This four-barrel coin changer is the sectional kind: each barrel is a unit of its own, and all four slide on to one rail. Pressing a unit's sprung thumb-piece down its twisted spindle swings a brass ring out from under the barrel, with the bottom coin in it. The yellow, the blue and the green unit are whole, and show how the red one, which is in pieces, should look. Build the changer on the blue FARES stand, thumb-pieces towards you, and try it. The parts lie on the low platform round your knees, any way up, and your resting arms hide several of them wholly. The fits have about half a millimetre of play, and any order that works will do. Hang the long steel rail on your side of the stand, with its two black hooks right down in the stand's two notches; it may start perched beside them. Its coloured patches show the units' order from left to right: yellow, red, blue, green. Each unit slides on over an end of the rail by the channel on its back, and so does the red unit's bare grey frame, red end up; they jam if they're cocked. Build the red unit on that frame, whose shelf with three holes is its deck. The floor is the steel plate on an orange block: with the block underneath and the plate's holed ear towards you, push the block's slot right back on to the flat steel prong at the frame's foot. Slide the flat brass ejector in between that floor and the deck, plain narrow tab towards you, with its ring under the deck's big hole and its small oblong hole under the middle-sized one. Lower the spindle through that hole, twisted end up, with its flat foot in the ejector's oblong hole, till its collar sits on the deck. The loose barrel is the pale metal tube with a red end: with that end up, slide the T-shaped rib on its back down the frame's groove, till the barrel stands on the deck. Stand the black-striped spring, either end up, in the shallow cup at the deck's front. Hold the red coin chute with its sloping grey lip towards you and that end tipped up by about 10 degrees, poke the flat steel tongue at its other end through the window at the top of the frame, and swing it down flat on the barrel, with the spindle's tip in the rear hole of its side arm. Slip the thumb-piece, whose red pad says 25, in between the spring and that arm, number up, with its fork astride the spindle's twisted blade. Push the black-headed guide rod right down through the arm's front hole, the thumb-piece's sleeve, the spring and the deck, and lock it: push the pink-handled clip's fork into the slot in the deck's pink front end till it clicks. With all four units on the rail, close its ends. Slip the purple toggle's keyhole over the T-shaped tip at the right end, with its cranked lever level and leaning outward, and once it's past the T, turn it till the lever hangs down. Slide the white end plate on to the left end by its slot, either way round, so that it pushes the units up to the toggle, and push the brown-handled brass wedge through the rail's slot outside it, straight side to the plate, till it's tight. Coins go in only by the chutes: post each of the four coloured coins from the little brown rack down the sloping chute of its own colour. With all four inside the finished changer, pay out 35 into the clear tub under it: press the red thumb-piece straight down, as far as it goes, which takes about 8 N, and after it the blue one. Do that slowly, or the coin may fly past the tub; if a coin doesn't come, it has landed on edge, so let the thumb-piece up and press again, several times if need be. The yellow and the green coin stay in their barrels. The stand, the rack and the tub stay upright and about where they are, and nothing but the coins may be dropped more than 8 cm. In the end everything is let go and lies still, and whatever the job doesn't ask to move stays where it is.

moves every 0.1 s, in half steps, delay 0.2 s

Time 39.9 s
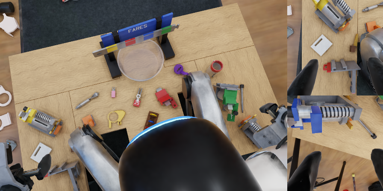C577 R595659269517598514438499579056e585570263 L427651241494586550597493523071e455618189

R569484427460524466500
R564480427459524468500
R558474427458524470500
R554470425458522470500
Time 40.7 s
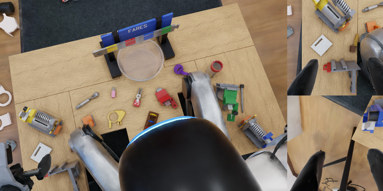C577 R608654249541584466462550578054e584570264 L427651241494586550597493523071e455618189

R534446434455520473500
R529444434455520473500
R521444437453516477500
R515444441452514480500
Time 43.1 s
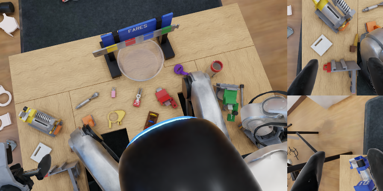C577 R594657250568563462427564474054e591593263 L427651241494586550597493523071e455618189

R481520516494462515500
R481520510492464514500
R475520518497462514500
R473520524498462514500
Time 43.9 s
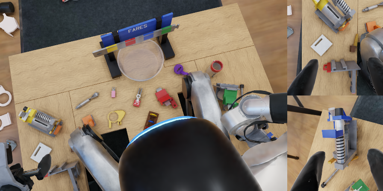C577 R583667262561579494432549445054e588600267 L427651241494586550597493523071e455618189

R534520486496498494500
R533516483494500493500
R530514484494502493500
R531512482494502493500
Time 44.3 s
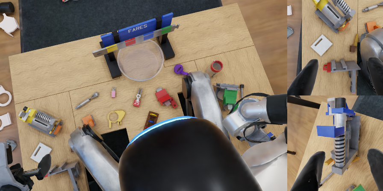C577 R585671262561579495433548444054e587601267 L427651241494586550597493523071e455618189

R531510482494502493500
R529510482494502493500
R527508483494502493500
R523504481494502493500
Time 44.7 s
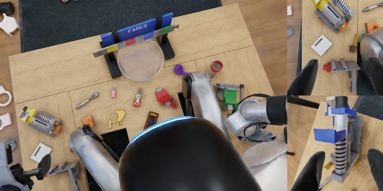C577 R588673262561579495433548443054e587602267 L427651241494586550597493523071e455618189

R520500482495502491500
R521498480495502491500
R520496482495502491500e498494504
R520496482496502494500e498494504
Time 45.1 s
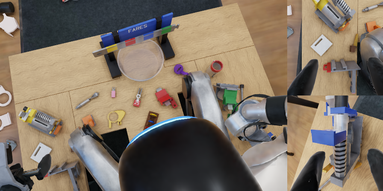C577 R588674262561579495433548443054e587602267 L427651241494586550597493523071e455618189

R521496480494504493500
R522496477494504493500
R521496480494502493500
R519496484497502492500
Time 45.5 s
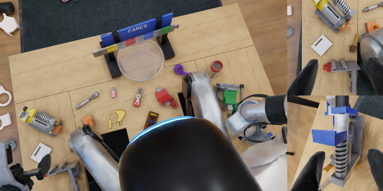C577 R588674262561579496433548443054e587602268 L427651241494586550597493523071e455618189

R518496482495502491500
R520496482495502491500
R518498482494502493500
R518498483496502494500
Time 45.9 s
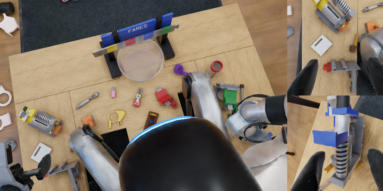C577 R588674262561579496434549443054e586602268 L427651241494586550597493523071e455618189

R518498483496504494500
R518498483494504493500
R518496482494504493500
R519496484494502493500
R518496482494502493500
R519496484496502494500
R519496484496502494500
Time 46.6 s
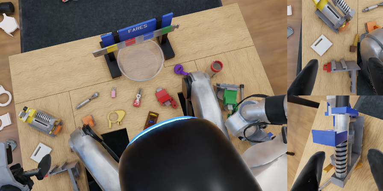C577 R588674262561579496434548443054e586602268 L427651241494586550597493523071e455618189

R518496483496502494500
R518496482494502493500
R520496482495502491500
R519496484495502491500
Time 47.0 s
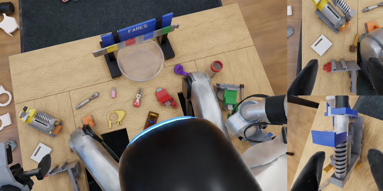C577 R588674262561579496433548443054e586602268 L427651241494586550597493523071e455618189

R519496484497502492500
R519498484496504494500
R518496483496504494500
R518496482494504493500
R519496484495502491500
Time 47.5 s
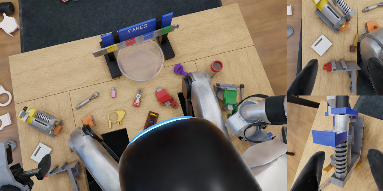C577 R588674262561579496433548443054e586602268 L427651241494586550597493523071e455618189

R519496484497502492500
R519496484496502494500
R519496484496502494500
R519496484494502493500
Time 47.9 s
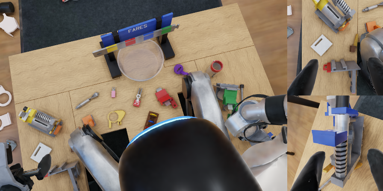C577 R588674262561579496433548443054e586602268 L427651241494586550597493523071e455618189

R518496482494502493500
R520496482494502493500
R519496484497502492500
R519496484497504492500
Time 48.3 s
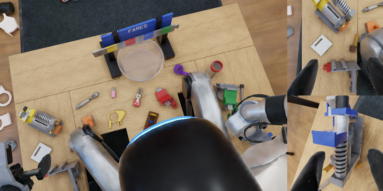C577 R588674262561579496433548443054e587602268 L427651241494586550597493523071e455618189

R519496484495504491500
R518496482494502493500
R519496484494502493500
R518496483496502494500
R520496482494502493500
R519496484496502494500
R519496484496504494500
R519496484497502492500
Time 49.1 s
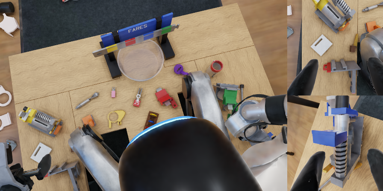C577 R588674262561579496433548443054e587602268 L427651241494586550597493523071e455618189

R520496482495502491500
R519496484495502491500
R518498482494504493500
R518498483494502493500
